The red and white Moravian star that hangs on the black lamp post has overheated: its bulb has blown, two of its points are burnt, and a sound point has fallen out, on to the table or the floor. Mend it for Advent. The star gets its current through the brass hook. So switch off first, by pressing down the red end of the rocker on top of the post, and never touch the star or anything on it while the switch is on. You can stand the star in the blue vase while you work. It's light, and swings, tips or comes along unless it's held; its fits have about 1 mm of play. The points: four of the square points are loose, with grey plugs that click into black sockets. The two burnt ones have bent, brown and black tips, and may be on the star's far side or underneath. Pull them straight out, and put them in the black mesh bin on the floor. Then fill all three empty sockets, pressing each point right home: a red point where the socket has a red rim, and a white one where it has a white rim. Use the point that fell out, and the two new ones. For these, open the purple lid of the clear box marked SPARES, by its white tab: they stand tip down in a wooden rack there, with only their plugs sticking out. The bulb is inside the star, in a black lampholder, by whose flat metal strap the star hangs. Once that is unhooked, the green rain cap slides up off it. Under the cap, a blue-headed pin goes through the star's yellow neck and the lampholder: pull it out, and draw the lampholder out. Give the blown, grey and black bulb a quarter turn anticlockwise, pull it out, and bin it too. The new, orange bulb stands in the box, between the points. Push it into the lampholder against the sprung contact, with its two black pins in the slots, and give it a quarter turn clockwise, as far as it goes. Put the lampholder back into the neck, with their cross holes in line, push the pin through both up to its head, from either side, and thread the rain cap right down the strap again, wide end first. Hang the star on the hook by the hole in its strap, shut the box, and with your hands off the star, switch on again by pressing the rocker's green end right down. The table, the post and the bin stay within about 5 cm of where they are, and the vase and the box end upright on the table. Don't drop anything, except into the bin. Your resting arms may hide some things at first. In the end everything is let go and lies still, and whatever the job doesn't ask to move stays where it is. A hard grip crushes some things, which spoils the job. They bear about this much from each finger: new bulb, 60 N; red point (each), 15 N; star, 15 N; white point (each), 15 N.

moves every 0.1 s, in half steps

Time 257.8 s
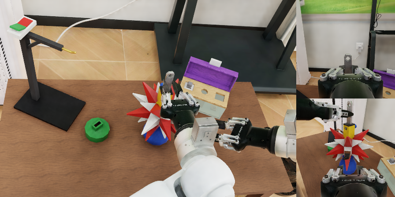C551 R567673365427553542549499587035e685584294 L533640385483518597598499517020e477660265

R498456482496512498500 L507498495
R490448479498508500500 L507494493500500502490
R482478496500506500500 L509494495
R475500509 L509496495
R473510509 L509496495
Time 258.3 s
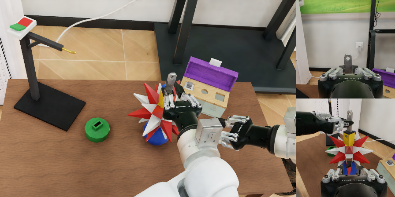C551 R563667363430554546554499584035e686583292 L535641384483518597598501518020e478660265

R481510510 L506496497504500500490e511504489
R487508509498502500500 L506496497e512504487
R487508509 L506498497
R491506505 L504496498
R498504504 L502496500
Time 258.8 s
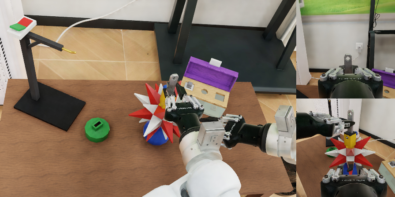C551 R560669365430554546555500584035e684585297 L536640383482517597598501518020e480661264

L502496500
L502502500
L502508500
L502508498
L502508498
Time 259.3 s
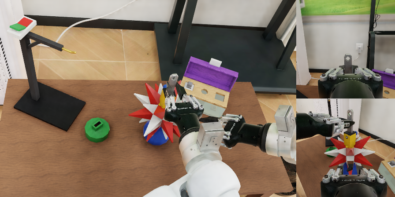C551 R560669365430555546555500583035e684585297 L535641384482516597598500518020e479661264

L502512498
L502512498
L502510498
L502510498
L502510498
L502510498
L502510498
L502510498
L502510498
R484512512500498498500 L502510498
R471522521 L502510498
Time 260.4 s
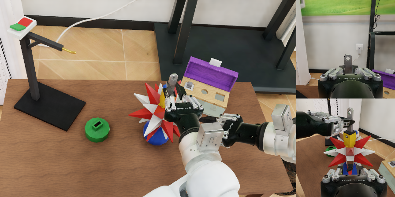C551 R558671366430555546555500584035e683586299 L535641384482516597598500518020e479661264

R471522521500496498500 L502510498
R476520515 L502510498
R480516514 L502510498
R482512512 L502510498
R487510509 L502510498
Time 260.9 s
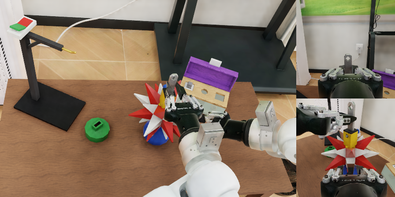C551 R553675370430556545553499585035e679590307 L535641384482516597598500518020e479661264

R489508507 L502510498
R489506507 L502510498
R489506507 L502510498
R489506507 L502510498
R491506505 L502510498
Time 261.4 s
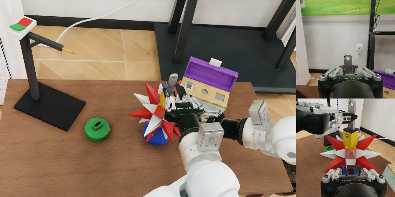C551 R551677372430556545553499585035e677592310 L535641384482516597598500518020e479661264

R494502503 L502510498
L502510498
R500498502500500500494 L502510498
R500500500500500500494 L502510498
R500500500500500500489 L502510498
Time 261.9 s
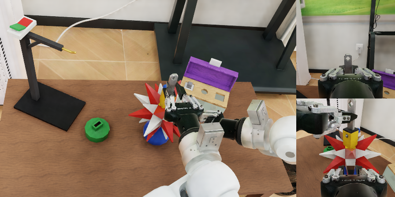C551 R550677372430556545554499584029e676592310 L535641384482516597598500518020e479661264

R500498500500500500489 L502510498
R498498498500500500489 L502510498
R498498498500498500489 L502510498
R498500498500498500494 L502510498
R498500498500500500494 L502510498
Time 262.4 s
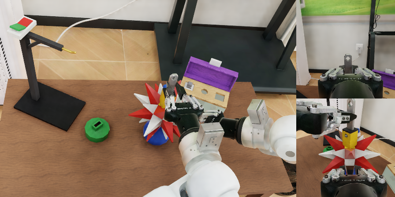C551 R550677372430556545554499584025e676592310 L535641384482516597598500518020e479661264

R498500498500500500494 L502510498
R498500498500500500504 L502510498
L502510498
L502510498
L502510498
L502510498
L502510498
L502510498
R505500495 L502510498
R509500491 L502510498
R516500488 L502510498
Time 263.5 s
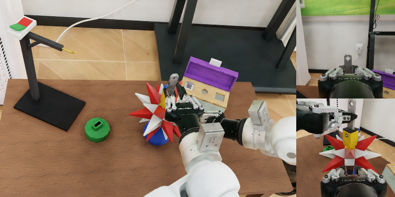C551 R551677372431556545554499584025e677591309 L536641384482515597598500518020e479661264

R518500488 L500510498
R513500491 L500510498
R511500493 L500510498
R513500493 L500510498
R517500494 L500510498
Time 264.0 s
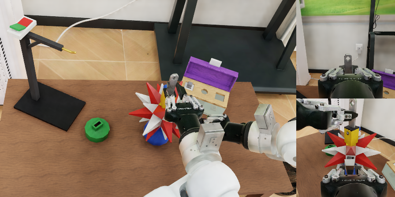C551 R554677369430556545553499585025e679590307 L536641384482515597598500518020e479661264

R519502496 L500510498
R518502502 L500510498
R514502504 L500510498
R509500507 L500510498
R507502507 L500510498
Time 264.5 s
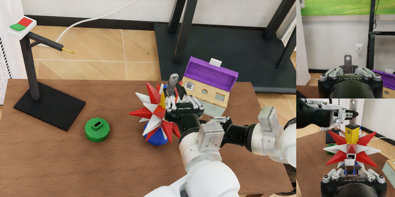C551 R555677367430556544553499585025e680590305 L536641384482515597598500518020e479661264

R507502507 L500510498
R507502507 L500510498
R507502507 L500510498
R505502507 L500510498
R504500504 L500510498
L500510498
L500510498
L500510498
L500510498
R528500487 L500510498
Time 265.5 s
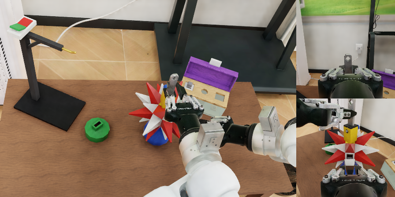C551 R557677368430556545553499585025e681589303 L536641384482515597598500518020e479661264

R553500474500502500500 L500510498
R568502466498506500500 L500510498
R541502473 L500510498
R544502489498514500500 L500510498
R559500499500524500500 L500510498
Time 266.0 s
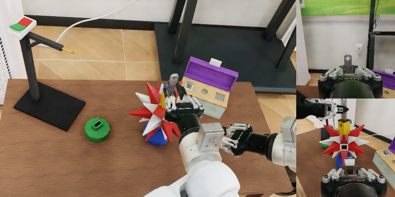C551 R568676364433556549558499581025e685585293 L536641384482515597598500518020e479661264

R559504497498522500500 L500510498
R557504499498524502500 L500510498
R565500510498532502500 L500510498
R544504501498522500500 L500510498
R542502501498522500500 L500510498
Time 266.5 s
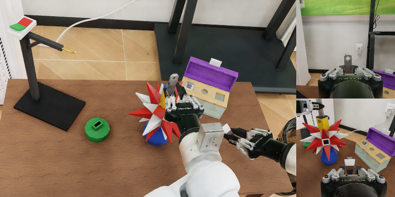C551 R585677366448556564577499564025e688581284 L536641384482515597598500518020e479661264

R558500507498530502500 L500510498
R544502503498522502500 L500510498
R544504503498522500500 L500510498
R559502509500530500500 L500510498
R542502503500520502500 L500510498
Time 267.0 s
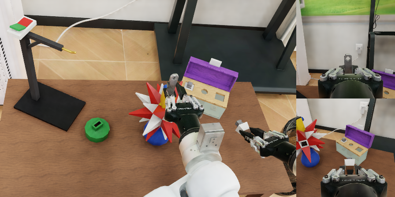C551 R598677369464556575590499543025e689579280 L536641384482515597598500518020e479661264

R542504501498520502500 L500510498
R559502509498530500500 L500510498
R542502505498522500500 L500510498
R540500505498522502500 L500510498
R559500509498530502500 L500510498
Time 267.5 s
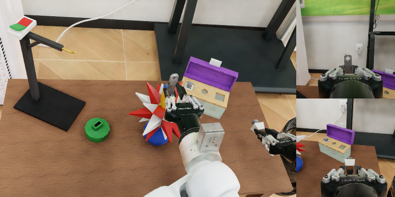C551 R611677371482557580598500522025e689578279 L536641384482515597598500518020e479661264

R542500505500520500500 L500510498
R541500507500520500500 L500510498
R559502509500530500500 L500510498
R541502507500522500500 L500510498
R537502508500520502500 L500510498
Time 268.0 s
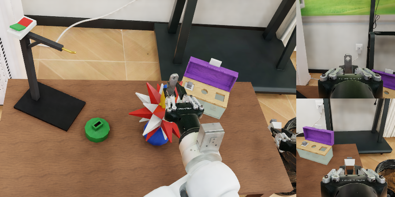C551 R623677373500557582600500500025e689579279 L536641384482515597598500518020e479661264

R559500513498530502500 L500510498
R543498511500522500500 L500510498
R541494515502522500500 L500510498
R559500515500530500500 L500510498
R541498515500520500500 L500510498
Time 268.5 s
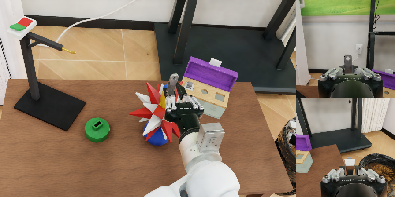C551 R637678376519558579597500476025e689580282 L536641384482515597598500518020e479661264

R541498515502520500500 L500510498
R559498515500530500500 L500510498
R543498513500522500500e498514504 L500510498
R540494517502522500500e498516504 L500510498
R561504511500530502500 L500510498
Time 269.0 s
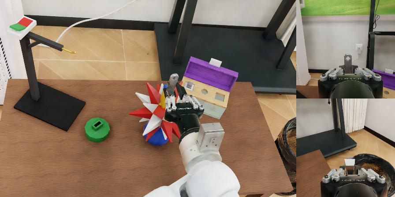C551 R649677379537558572589500455025e688583284 L536641384482515597598500518020e479661264

R543502513500522502500 L500510498
R545498513500522500500 L500510498
R559498515500530500500 L500510498
R545496515502522500500 L500510498
R544498517502522500500 L500510498
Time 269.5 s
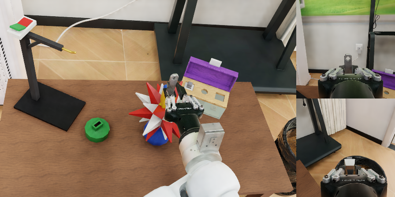C551 R662678381551559562577500436025e687585288 L536641384482515597598500518020e479661264

R559502515500530500500 L500510498
R544498517502522500500 L500510498
R538516519502516500500 L500510498
R546536517500520500500 L500510498
R550540518500520500500 L500510498
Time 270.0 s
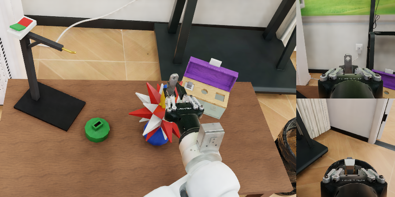C551 R674682385563559551563500422025e685589293 L536641384482515597598500518020e479661264

R534552516500510500500 L500510498
R522566515 L500510498
R517576508e486546515 L500510498
R512550503e491536505 L500510498
R504522498498502500520 L500510498
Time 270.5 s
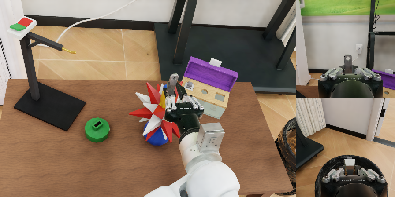C551 R679695387564559549561500420027e683596296 L536641384482515597598500518020e479661264

R500504502500500500520 L500510498
R498500502500500500515 L500510498
L500510498
L500510498
L500510498
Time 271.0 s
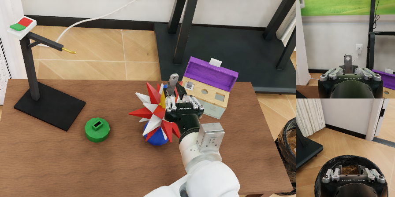C551 R679695388564559549560500420043e683596296 L536641384482515597598500518020e479661264

L500510498
R492472497 L500510498
R487442492 L500510498
R483422492 L500510498
R483420492 L500510498
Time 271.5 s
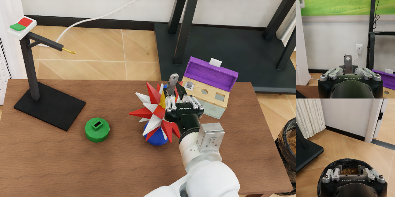C551 R677684386565559548560499420043e684592294 L536641384482515597598500518020e479661264

R489450495 L500510498
R494480501 L500510498
L500510498
L500510498
L500510498
L500510498
L500510498
L500510498
R469496504502488500494 L500510498
R440492511506478499494 L500510498
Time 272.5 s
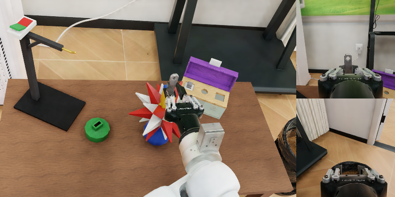C551 R673679387562558553564501424041e685590292 L536641384482515597598500518020e479661264

R432494510506476499494 L500510498
R433498508504476500500 L500510498
R426494510504474500500 L500510498
R433494508504476498500 L500510498
R433496508506476499500 L500510498
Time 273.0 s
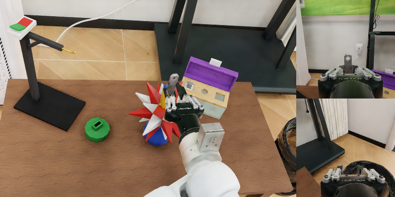C551 R658676389551554567578503437037e685590292 L536641384482515597598500518020e479661264

R426496510506476499500 L500510498
R431498508504478500500 L500510498
R428498510504476500500 L500510498
R428496512506474499500e498518498 L500510498
R433500508504476498500e496520498 L500510498
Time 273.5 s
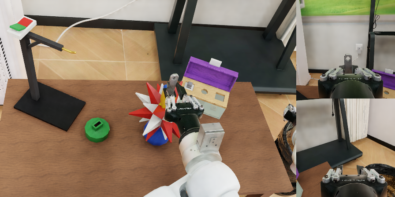C551 R640674393535549580590505458037e684593293 L536641384482515597598500518020e479661264

R433502508504478500500 L500510498
R426502512506474501500 L500510498
R430502510506476499500 L500510498
R435508506504478498500 L500510498
R428510510504474498500 L500510498
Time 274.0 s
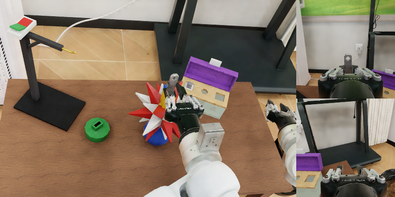C551 R624674396519544588597506476037e683596294 L536641384482515597598500518020e479661264

R437510509504476498500 L500510498
R439514509504478498500 L500510498
R432516512506476499500 L500510498
R436516511504478498500 L500510498
R439520509504478498500 L500510498
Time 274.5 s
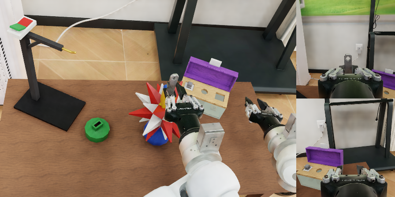C551 R606676399498539592600506500037e681600298 L536641384482515597598500518020e479661264

R432518512506476499500e487532507 L500510498
R438520511506478499500e487532505 L500510498
R438520511506478499500 L500510498
R434520512506476499500 L500510498
R438522511504478498500 L500510498
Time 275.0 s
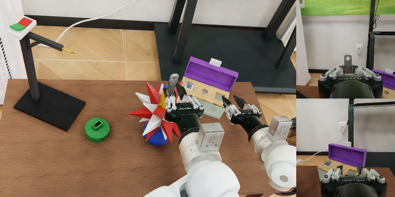C551 R591680401480534592598504520037e678606300 L536641384482515597598500518020e479661264

R438520513504478496500 L500510498
R436518515506476497500 L500510498
R440516515506478499500 L500510498
R467512510504488500500 L500510498
R476512513502494500500e487522505 L500510498
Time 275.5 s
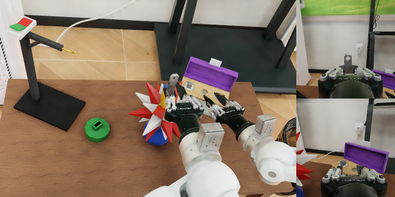C551 R577684404464531588593501537037e673611305 L536641384482515597598500518020e479661264

R476516517502494500500e483524506 L500510498
R478518520 L500510498
R484516516502496498500 L500510498
R484510512 L500510498
R489508511 L500510498
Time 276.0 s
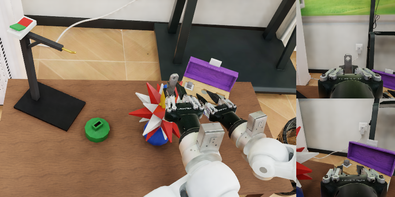C551 R573687408462530587592500540037e670615307 L536641384482515597598500518020e479661264

R487510509500496500500 L500510498
R487510509 L500510498
R491508511 L500510498
R491508507 L500510498
R494504503 L500510498
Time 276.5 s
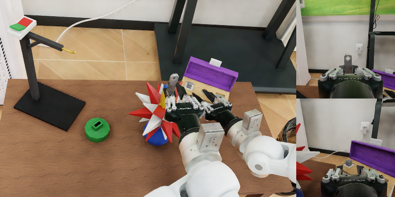C551 R570689410460530587591500542037e668617309 L536641384482515597598500518020e479661264

L500510498
L500510498
L500510498
L500510498
L500510498
L500510498
L500510498
R490508519 L500510498
R482512534 L500510498
R482508532502502500500 L500510498
R487504527 L500510498
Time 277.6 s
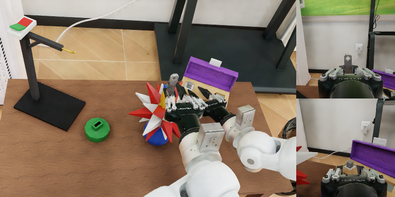C551 R567691414460530587591500541037e664619311 L536641384482515597598500518020e479661264

R487506523 L500510498
R489504523 L500510498
R492504519500502500500 L500510498
R495502511 L500510498
R495500511 L500510498
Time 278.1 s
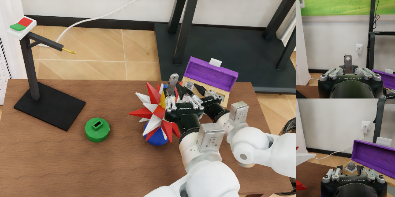C551 R565692418461530587591500541037e661621314 L536641384482515597598500518020e479661264

R496502514 L500510498
R494502515 L500510498
R494502515 L500510498
R497500510 L500510498
R500500504 L500510498
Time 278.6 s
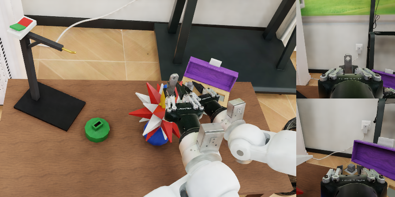C551 R564693421461530587591500540037e659622315 L536641384482515597598500518020e479661264

L500510498
R500500500500500500495 L500510498
R500498500500500500495 L500510498
R500498500500500502494 L500510498
R500498500500500502494 L500510498
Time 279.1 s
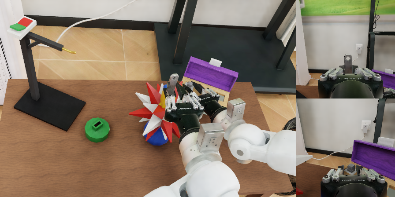C551 R563693421461530587591500541032e659622315 L536641384482515597598500518020e479661264

R500500500500500500494 L500510498
R502502500500500500494 L500510498
R502500500500500500494 L500510498
R500500500500500500494 L500510498
R498500498500500500494 L500510498
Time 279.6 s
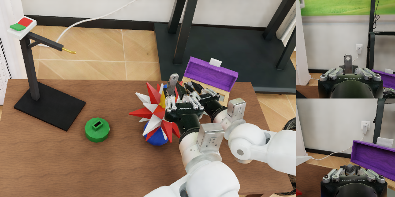C551 R564693422461529587592500540022e659622315 L536641384482515597598500518020e479661264

R498502498500500500494 L500510498
R498500498500500500495 L500510498
R498500498500500500495 L500510498
R498502500500500500507 L500510498
L500510498
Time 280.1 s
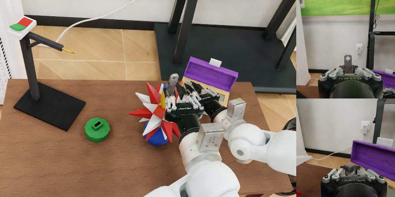C551 R564693422462529588592500540021e659622315 L536641384482515597598500518020e479661264

L500510498
L500510498
L500510498
L500510498
L500510498
L500510498
R500480498 L500510498
R500462498 L500510498
R500436502 L500510498
R503422506 L500510498
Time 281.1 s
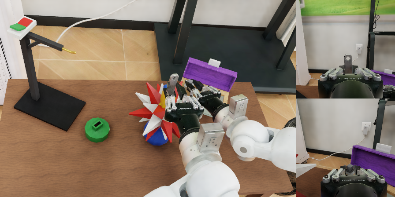C551 R563686420461531587591500541021e662619314 L536641384482515597598500518020e479661264

R503412508 L500510498
R503412506 L500510498
R514428482e533478474 L500510498
R525446457e543478459 L500510498
R528472453 L500510498
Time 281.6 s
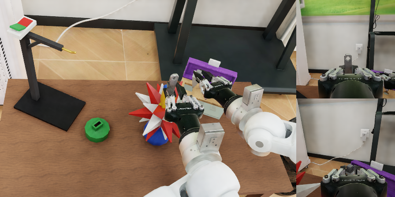C551 R566671416461530587591500540021e669613310 L536641384482515597598500518020e479661264

R528488451494496497500 L500510498
R535498444489492493500 L500510498
R539504442487490490500 L500510498
R538510450481486490500 L500510498
R541516460476482485500 L500510498
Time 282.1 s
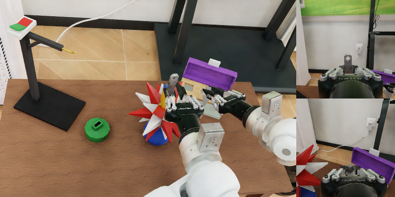C551 R572674402456542579587501548021e677604302 L536641384482515597598500518020e479661264

R545512477478482483500 L500510498
R544510487478482485500 L500510498
R545512493478482485500 L500510498
R548512502478482483500 L500510498
R546512503478482483500 L500510498
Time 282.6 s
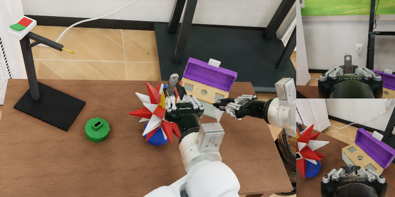C551 R583681393450568554575503566021e682594299 L536641384482515597598500518020e479661264

R545512507478482483500 L500510498
R545512509478484483500 L500510498
R541514509478484483500 L500510498
R539516507476482485500 L500510498
R539516507476482485500 L500510498
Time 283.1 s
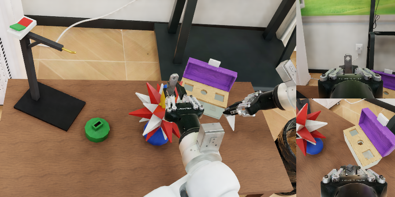C551 R592686391453583529564509576021e679593305 L536641384482515597598500518020e479661264

R541516511478482483500 L500510498
R539518511478482483500 L500510498
R539518513476482483500 L500510498
R545520515476482481500 L500510498
R544518523476482483500 L500510498
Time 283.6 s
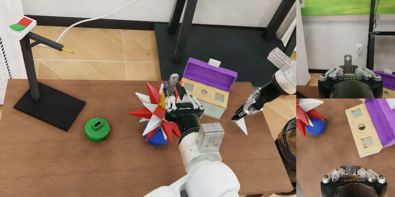C551 R601691390463593500551521584021e670587321 L536641384482515597598500518020e479661264

R541520527476482483500 L500510498
R537526543478482483500 L500510498
R530530550482484484500 L500510498
R523524543489492489500e406502564 L500510498
R513526526495498493500e441502535 L500510498
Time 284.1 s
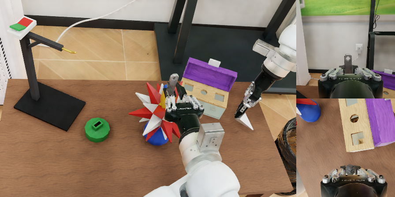C551 R607698397475594476541532586021e647587340 L536641384482515597598500518020e479661264

R518528514499498494500 L500510498
R507526509 L500510498
R505522505 L500510498
R504518504 L500510498
R502510504 L500510498
